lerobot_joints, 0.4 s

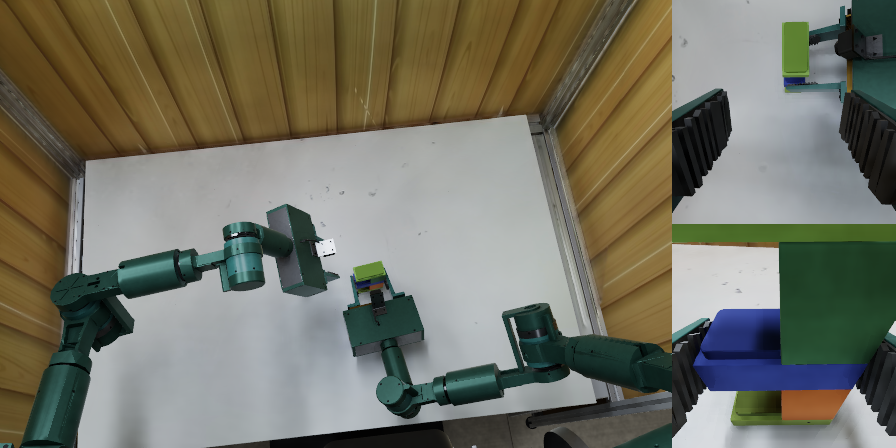R joints -68 102 3 -52 -50 78 112, 397 -57 60, 93 11 -34, 12 -99 1, 64. L joints 24 79 -15 -86 -64 71 -2, 400 29 222, 6 -44 -90, -99 -12 -1, 58. Camera 47 33 1385, 35 -2 -94, -11 -99 -2
{"right_j1.pos": -67.7, "right_j2.pos": 101.6, "right_j3.pos": 2.7, "right_j4.pos": -51.7, "right_j5.pos": -49.7, "right_j6.pos": 77.8, "right_j7.pos": 111.6, "right_grip.pos": 80, "left_j1.pos": 24.2, "left_j2.pos": 79.0, "left_j3.pos": -15.3, "left_j4.pos": -86.2, "left_j5.pos": -63.6, "left_j6.pos": 70.7, "left_j7.pos": -2.4, "left_grip.pos": 73}

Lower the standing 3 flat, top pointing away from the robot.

{"right_j1.pos": -63.9, "right_j2.pos": 95.2, "right_j3.pos": 5.6, "right_j4.pos": -70.5, "right_j5.pos": -36.8, "right_j6.pos": 82.0, "right_j7.pos": 99.3, "right_grip.pos": 77, "left_j1.pos": 24.6, "left_j2.pos": 78.9, "left_j3.pos": -15.2, "left_j4.pos": -86.3, "left_j5.pos": -63.5, "left_j6.pos": 70.6, "left_j7.pos": -2.6, "left_grip.pos": 73}
